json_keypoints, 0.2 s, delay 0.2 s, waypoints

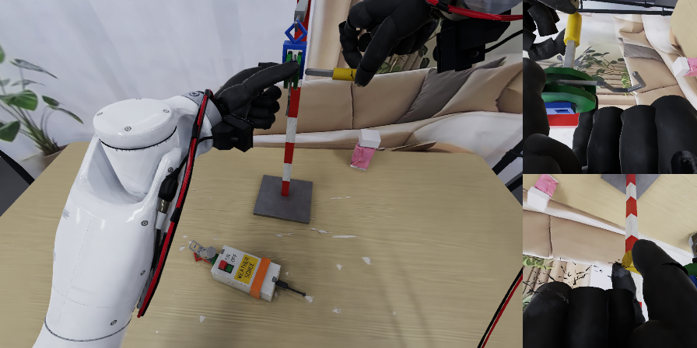R 506 -151 463, 9 48 -87, -99 17 -1, 14, tips 15 -137 198, 21 -149 187, -4 -128 129, 4 -129 100, 23 -132 101. L 520 -60 449, 7 -90 43, 85 -17 -50, 48, tips -27 127 200, -11 184 193, -21 139 96, -6 135 87, 10 128 81. Camera 161 -12 621, 68 1 -74, 0 -100 -1
{"right": {"points": [495.5, -208.1, 567.3, 523.1, -153.4, 462.7, 489.2, -147.7, 462.4], "thumb": [14.6, -137.2, 198.0], "index": [20.6, -149.3, 187.3], "middle": [-4.1, -128.2, 128.6], "ring": [4.4, -128.6, 100.2], "little": [23.4, -131.8, 101.2]}, "left": {"points": [511.7, 48.4, 397.5, 548.7, -65.6, 431.9, 491.2, -54.0, 465.7], "thumb": [-26.9, 126.8, 200.0], "index": [-11.5, 184.4, 193.2], "middle": [-20.7, 138.6, 96.1], "ring": [-5.9, 135.0, 86.9], "little": [10.5, 127.7, 80.7]}}

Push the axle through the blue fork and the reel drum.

{"right": {"points": [495.0, -204.2, 566.8, 517.2, -148.9, 462.2, 497.5, -145.4, 461.8], "thumb": [14.2, -137.0, 198.3], "index": [20.5, -149.6, 187.5]}, "left": {"points": [511.2, 48.0, 396.2, 528.4, -61.6, 443.0, 511.5, -58.1, 453.1], "thumb": [-27.7, 127.0, 200.0], "index": [-11.7, 184.8, 193.4]}}
